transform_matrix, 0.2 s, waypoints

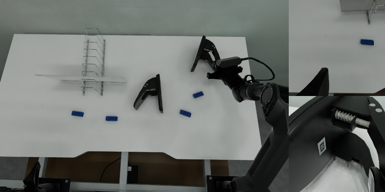R 502 -345 69, 84 18 -51, 21 -98 0, 14. L 88 309 302, 78 3 -62, -1 -100 -6, 100. Camera 105 -23 829, 31 0 -95, -1 -100 0
right matrix: 0.497 0.206 0.843 0.502 0.104 -0.979 0.178 -0.345 0.861 0.000 -0.508 0.069; gripper: 0.014
left matrix: 0.623 -0.012 0.782 0.088 -0.052 -0.998 0.026 0.309 0.780 -0.057 -0.623 0.302; gripper: 0.100

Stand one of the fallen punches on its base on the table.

right matrix: 0.583 0.293 0.758 0.505 0.335 -0.936 0.105 -0.335 0.740 0.193 -0.644 0.114; gripper: 0.000
